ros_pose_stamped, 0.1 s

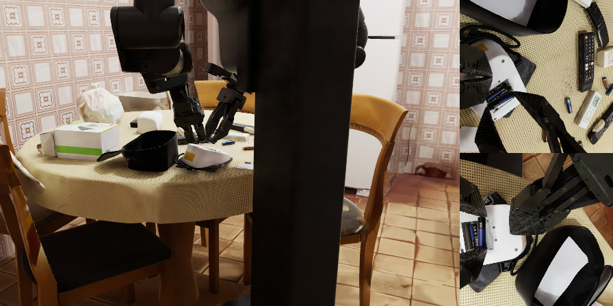R 171 32 83, -2 51 -86, 100 3 -1, 43. L 162 82 82, 48 -43 -77, -42 -88 23, 0. Camera -1059 612 435, 85 -45 -28, -46 -89 0
right_pose: {position: {x: 0.1711, y: 0.0319, z: 0.0832}, orientation: {x: -0.672, y: -0.692, z: -0.181, w: 0.192}}
right_gripper: {position: 0.0433}
left_pose: {position: {x: 0.1624, y: 0.0818, z: 0.0816}, orientation: {x: 0.924, y: -0.170, z: 0.293, w: 0.177}}
left_gripper: {position: 0.0000}

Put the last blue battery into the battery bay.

right_pose: {position: {x: 0.1785, y: 0.0343, z: 0.0756}, orientation: {x: -0.619, y: -0.742, z: -0.170, w: 0.194}}
right_gripper: {position: 0.0315}
left_pose: {position: {x: 0.1623, y: 0.0816, z: 0.0815}, orientation: {x: 0.924, y: -0.170, z: 0.293, w: 0.177}}
